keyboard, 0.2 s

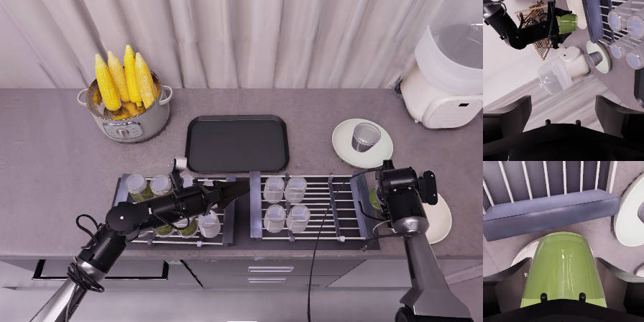R 371 728 323, 33 91 27, 6 -30 95, 71. L -19 563 270, 89 22 40, -36 87 34, 83. Camera 859, -1 86 51, 100 1 0

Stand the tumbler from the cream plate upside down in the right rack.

R> a28 r9 i3 e1 j8 x12 L> d5 w3
